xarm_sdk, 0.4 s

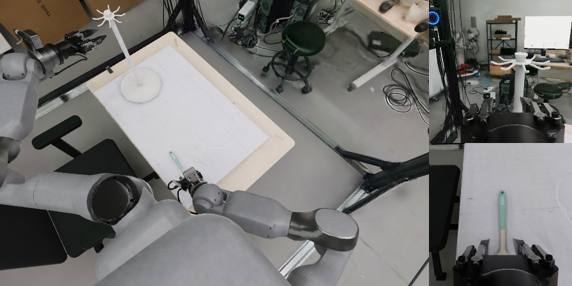R 172 288 38, 5 60 -80, 100 -8 0, 39. L 245 834 363, 94 22 -25, 23 -97 0, 48. Camera 97 13 997, 26 29 -92, 75 -66 0
right.set_servo_cartesian([171.5, 287.7, 37.9, 180.0, -37.2, 85.2])
right.set_gripper_position(382)
left.set_servo_cartesian([245.2, 834.0, 362.7, -179.8, -75.5, 12.9])
left.set_gripper_position(460)

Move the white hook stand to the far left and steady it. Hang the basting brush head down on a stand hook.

right.set_servo_cartesian([171.2, 289.1, 32.8, 180.3, -37.5, 84.6])
right.set_gripper_position(379)
left.set_servo_cartesian([253.3, 826.3, 358.8, -180.2, -75.4, 13.2])
left.set_gripper_position(464)
